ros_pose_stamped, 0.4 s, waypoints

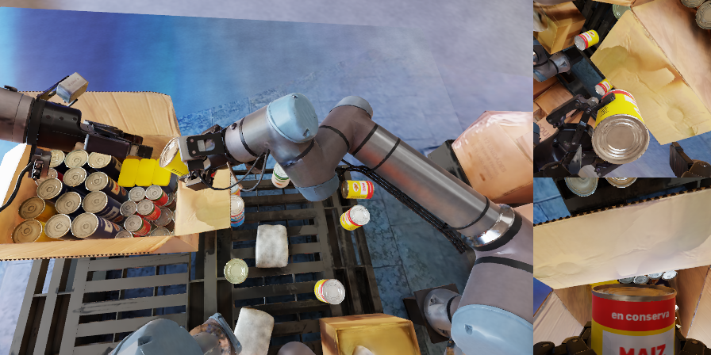R 479 316 578, 17 69 -70, -95 30 6, 73. L 494 380 650, -2 -79 -61, 68 43 -59, 88. Camera 208 215 1102, 38 -13 -92, -17 -98 7
right_pose: {position: {x: 0.4791, y: 0.3156, z: 0.5784}, orientation: {x: -0.537, y: 0.751, z: 0.248, w: 0.293}}
right_gripper: {position: 0.0729}
left_pose: {position: {x: 0.4935, y: 0.3805, z: 0.6502}, orientation: {x: 0.334, y: 0.832, z: -0.415, w: 0.153}}
left_gripper: {position: 0.0876}

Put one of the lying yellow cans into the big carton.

right_pose: {position: {x: 0.4772, y: 0.3264, z: 0.5657}, orientation: {x: -0.541, y: 0.741, z: 0.257, w: 0.303}}
right_gripper: {position: 0.0325}
left_pose: {position: {x: 0.4934, y: 0.3805, z: 0.6500}, orientation: {x: 0.334, y: 0.832, z: -0.414, w: 0.154}}
